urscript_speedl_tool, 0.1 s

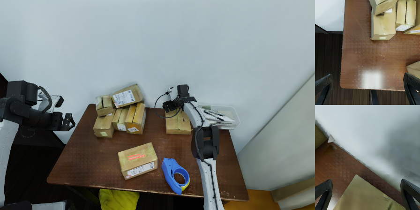R 91 696 683, -37 69 62, 84 -3 54, 97. L -390 487 356, 1 88 48, 100 0 -1, 98. Camera 791, 1 72 69, 100 -1 0

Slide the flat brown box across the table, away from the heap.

speedl(in_tool([-0.058, 0.001, 0.057, 0.00, 0.00, 0.00]), a=5) # right
rq_move(2) # right
speedl(in_tool([0.000, 0.000, 0.000, 0.00, 0.00, 0.00]), a=5) # left
rq_move(0) # left
